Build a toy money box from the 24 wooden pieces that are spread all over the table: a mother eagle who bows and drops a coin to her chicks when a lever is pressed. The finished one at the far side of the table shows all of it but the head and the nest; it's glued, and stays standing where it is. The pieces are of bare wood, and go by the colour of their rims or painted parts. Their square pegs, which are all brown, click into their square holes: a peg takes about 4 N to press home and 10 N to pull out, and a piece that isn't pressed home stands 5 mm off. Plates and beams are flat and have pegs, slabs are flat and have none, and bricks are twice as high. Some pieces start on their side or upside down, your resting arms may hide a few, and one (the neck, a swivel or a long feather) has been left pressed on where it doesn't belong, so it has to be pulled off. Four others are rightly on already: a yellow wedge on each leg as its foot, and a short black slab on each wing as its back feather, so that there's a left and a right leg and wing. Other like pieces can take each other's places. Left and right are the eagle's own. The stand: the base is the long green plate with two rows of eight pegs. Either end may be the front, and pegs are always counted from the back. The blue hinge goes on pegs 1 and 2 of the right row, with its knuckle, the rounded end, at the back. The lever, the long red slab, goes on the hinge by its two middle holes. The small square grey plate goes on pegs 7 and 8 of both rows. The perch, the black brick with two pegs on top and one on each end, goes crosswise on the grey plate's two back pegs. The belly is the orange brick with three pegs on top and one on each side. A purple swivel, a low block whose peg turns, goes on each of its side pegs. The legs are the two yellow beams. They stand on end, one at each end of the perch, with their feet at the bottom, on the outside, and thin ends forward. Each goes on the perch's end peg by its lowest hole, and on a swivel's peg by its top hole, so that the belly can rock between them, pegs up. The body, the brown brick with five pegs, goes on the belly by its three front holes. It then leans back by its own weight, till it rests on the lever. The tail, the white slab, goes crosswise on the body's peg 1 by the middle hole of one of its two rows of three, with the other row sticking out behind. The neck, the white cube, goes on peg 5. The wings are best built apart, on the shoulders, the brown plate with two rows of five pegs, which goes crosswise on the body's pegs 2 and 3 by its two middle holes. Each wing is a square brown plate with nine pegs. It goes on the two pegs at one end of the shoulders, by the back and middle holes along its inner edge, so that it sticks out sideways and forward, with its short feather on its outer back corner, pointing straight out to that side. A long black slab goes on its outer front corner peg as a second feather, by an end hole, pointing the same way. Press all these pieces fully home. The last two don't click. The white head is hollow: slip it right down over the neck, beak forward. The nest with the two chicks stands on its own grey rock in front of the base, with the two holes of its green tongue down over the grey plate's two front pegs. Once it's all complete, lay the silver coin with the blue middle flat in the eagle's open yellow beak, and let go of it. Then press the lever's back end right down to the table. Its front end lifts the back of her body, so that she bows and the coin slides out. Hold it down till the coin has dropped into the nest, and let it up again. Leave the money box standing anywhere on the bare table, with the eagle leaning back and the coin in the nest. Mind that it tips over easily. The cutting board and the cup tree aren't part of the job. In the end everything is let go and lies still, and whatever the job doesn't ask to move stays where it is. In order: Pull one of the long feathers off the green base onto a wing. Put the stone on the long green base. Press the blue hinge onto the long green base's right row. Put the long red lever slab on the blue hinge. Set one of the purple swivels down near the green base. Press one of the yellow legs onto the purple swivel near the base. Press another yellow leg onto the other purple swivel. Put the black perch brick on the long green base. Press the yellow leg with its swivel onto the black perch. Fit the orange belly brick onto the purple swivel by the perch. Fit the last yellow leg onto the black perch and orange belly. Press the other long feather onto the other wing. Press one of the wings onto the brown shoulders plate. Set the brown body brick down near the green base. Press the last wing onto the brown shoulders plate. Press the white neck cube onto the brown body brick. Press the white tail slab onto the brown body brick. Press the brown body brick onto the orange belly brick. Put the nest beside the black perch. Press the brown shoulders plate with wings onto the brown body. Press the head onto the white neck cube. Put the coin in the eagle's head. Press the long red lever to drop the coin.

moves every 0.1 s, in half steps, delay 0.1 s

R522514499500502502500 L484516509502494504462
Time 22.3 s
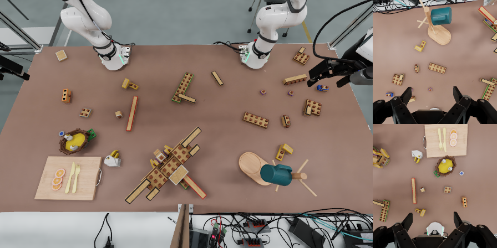C570 R354609331500599512400500503090e363564438 L612610321503600502400503507089e625565435

R544528498500502506500 L467532518502490506462
R568542498500504508500 L447550527503484510463
R584552496497506512500 L434560535503480512481
R586554500497508514500 L430562542503478512500
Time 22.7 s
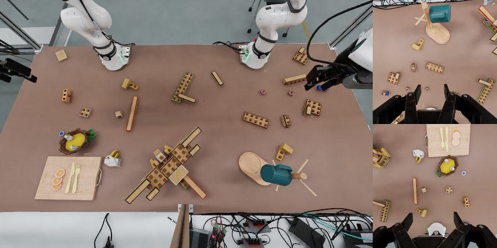C570 R360612331499599512400499503090e364564438 L608614322500600504400500503052e625565436

R556538505497506512500 L450542537502482508500
R552536509495506512500 L452540542502482508500
R552536511493508514500 L448542543501480510500
R562542511491508516500 L439550547503478512500
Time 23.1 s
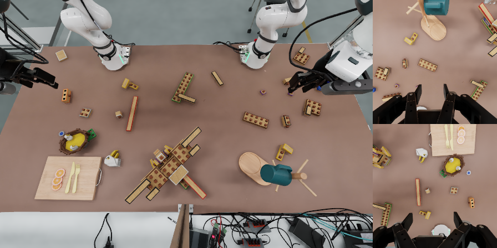C570 R371618330496599513400496504090e366564438 L601622325496600507400496495051e624564438

R553534515493506514500 L448542541501482510500
R557536519493506514500 L446546543501480510500
R557536519491508514500 L444548543503480510500
R563540519489508513500 L437552547503476510500
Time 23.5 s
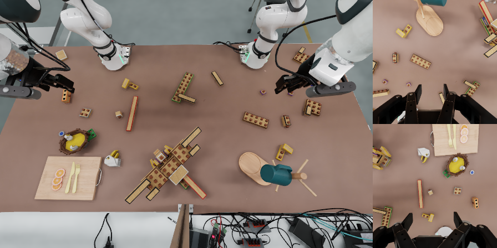C570 R382626330492599512401491506090e368564438 L592630330489599509402491485051e624564441

R551532519489506513500 L450542541504482508500
R553532523489506513500 L448544541503480510500
R555534523489506513500 L444546541503480510500
R561538525487508513500 L438552543503476512500
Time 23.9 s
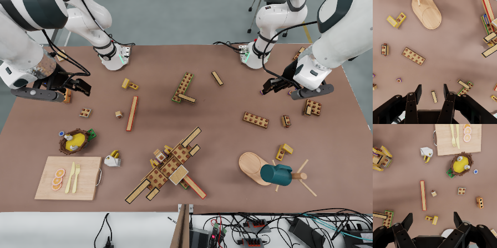C570 R392632331489599511401488508090e369564438 L585637334485598511403488477051e623563443

R549530523489506511500 L450542539504480508500
R551532525489506511500 L448542541504480508500
R553534525487506511500 L446542541506480508500
R559538523485508513500 L438548543505478510500
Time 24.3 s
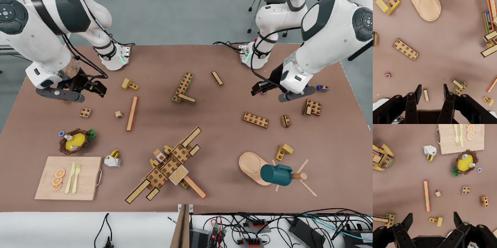C570 R403638333485599508402484511090e371564439 L576646339479597514407484467051e622563444

R549532521487506511500 L450540537504480508500
R551534523487506511500 L448542539506480508500
R553536523487506511500 L446544539505478510500
R561542523485506511500 L440548543507478510500
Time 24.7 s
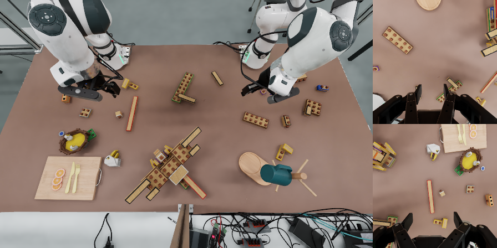C570 R413644337482598505403481514090e373564440 L568653343474595516411482458051e622563445

R549536519487506509500 L450540535506482508500
R553540521487506509500 L448542537506482508500
R555542521486506509500 L444544535508480508500
R563548521486506509500 L438552537509476511500
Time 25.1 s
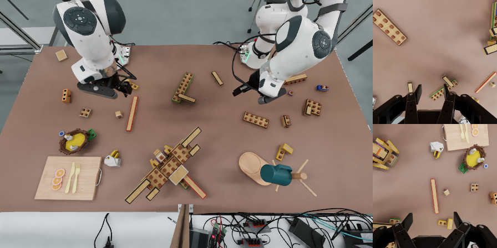C570 R422650341479598502404479516090e374564440 L560661348468593517415481450051e621563445

R553540519487506509500 L448544531508480508500
R555542521486506509500 L444548529510482509500
R557542523486506507500 L440552529510480509500
R563546527484506507500 L432556531512478509500
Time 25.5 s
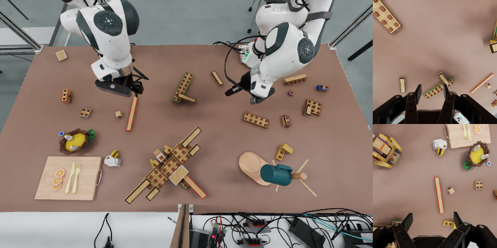C570 R431656345476597498405477519090e377565440 L553668353463591518421480442051e620563444

R551538523486504507500 L443548525510482507500
R551540527486504507500 L443550527512482509500
R553542529484506505500 L441550527512482509500
R560546531482506505500 L434556531514478509500
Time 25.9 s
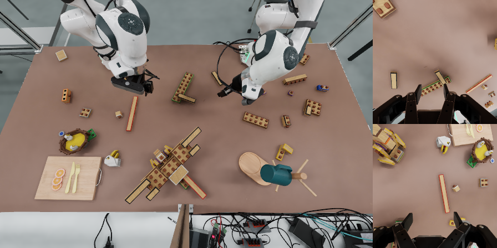C570 R440663350474596494406476522090e379565439 L545675357459589520427481435051e619564441

R549538527484504505500 L445548525512482507500
R550540531486504503500 L443550527512482507500
R552540533484504503500 L441552527514482509500
R558546537482506503500 L434556531514480509500
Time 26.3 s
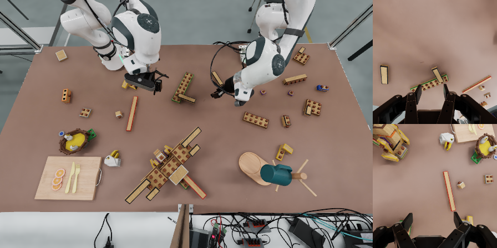C570 R449669356473596490406476525090e381566438 L537683361454586522433482428051e617565437

R548538531484504503500 L445548527512484507500
R550540537484504501500 L443552527514482507500
R552542537484504501500 L440552529514482507500
R556546543482506501500 L434558531516480507500
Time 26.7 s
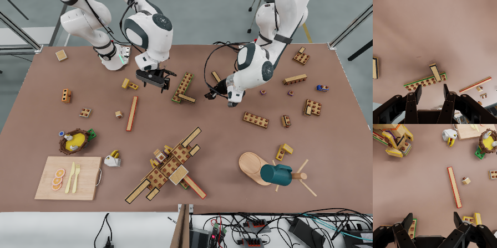C570 R457675362472595485407476528090e384567436 L529691365449583524439485422051e615567431

R546538534484504501500 L447548525514484507500
R548540539484504499500 L445550527514482507500
R548542541482504499500 L441552525516482507500
R554546547482504499500 L432556529516482507500
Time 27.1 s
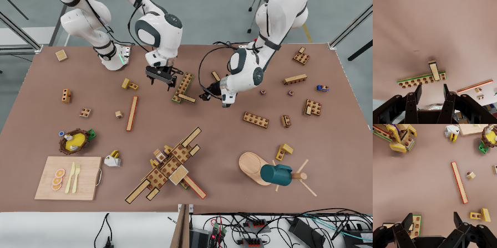C570 R463680368471594481407477530090e387568435 L522698369445580526445488418051e613570425

R544538540484504499500 L441546523514486507500
R546540544484504497500 L439546519514486507500
R548542545482504497500 L435544515514484509500
R551546551482504495500 L431546514514484509500
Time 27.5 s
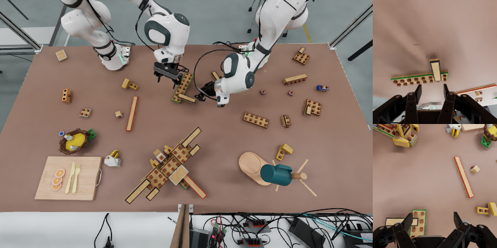C570 R471687377471593476408480533090e392570434 L515706374441576528452494413051e610574418

R542538544484502497500 L441538511510488507500
R544540548484502495500 L445536509508492506500
R544540548482502495500 L452532506506492506500
R549544555482504493500 L452530504506492506500
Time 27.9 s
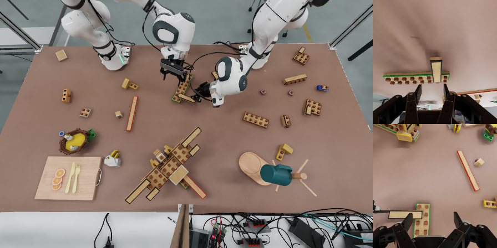C570 R477693385472591471408483535090e396572433 L508713377438573529457499410051e607578412

R542538546484502493500 L460522502504494506500
R542542548484502493500 L468514500502496506500
R544544548484502493500 L476504497
R549548555482504491500 L482500493
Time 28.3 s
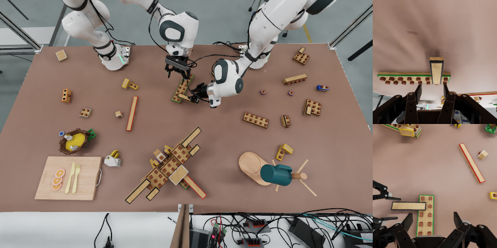C570 R482699392473590467408486537090e400574433 L505716379437572529460502409051e606581408

R544540546486502491500 L484496493
R544542544486502491500 L486496493
R542540536486502491500 L486496495
R542540530486504491500 L488498497
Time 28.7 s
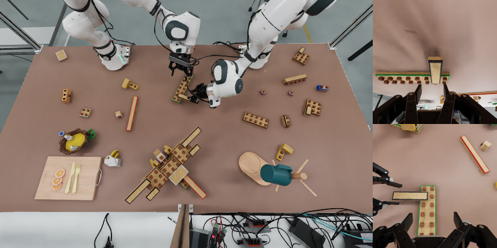C570 R487706402475589461408491538090e406577433 L504716378436571529460502408051e605582407

R541538528486504491500 L492500498
R537530520488502493500 L494502500
R530528508490502493500
R524524499492502494500
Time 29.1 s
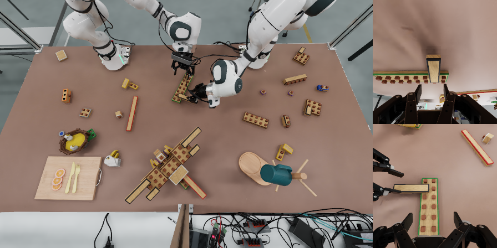C570 R491712407477588458408495540090e410580433 L502716378435571528460500408051e605582407

R520520493492502494500
R520520493492502494500
R520518495492500494500
R520518497492500494500
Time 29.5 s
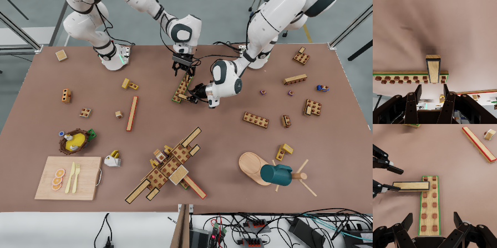C570 R491715408477588458409496540090e412582432 L502716378435571528460500408051e605583407

R520518499492500494500
R518514497492500494500
R518508495492500496500
R516504495494500496500
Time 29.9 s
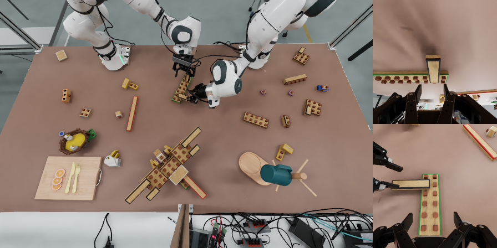C570 R492718408478587457408497540090e413583432 L502716378435571528460500408051e605583407

R516500493494502496500
R516498493494502496500
R516498493494502496500
R514500497494500496500
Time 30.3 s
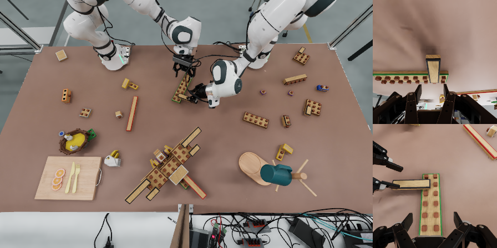C570 R493718408478587456409498540090e414584432 L502716378435571528460500408051e605583407

R508502498
hold
hold
hold
